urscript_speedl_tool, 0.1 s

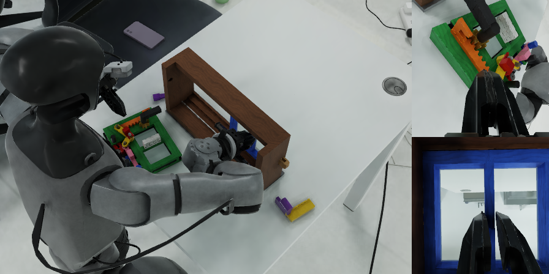R 99 954 623, 65 49 58, -67 0 75, 10. L -201 995 722, 57 63 -52, -16 -54 -82, 0. Camera 1054, 0 84 55, 100 0 0

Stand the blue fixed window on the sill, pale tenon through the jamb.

speedl(in_tool([-0.009, 0.079, -0.017, -0.31, -0.03, -0.05]), a=5) # right
rq_move(255) # right
speedl(in_tool([0.000, 0.000, 0.000, 0.00, 0.00, 0.00]), a=5) # left
rq_move(255) # left
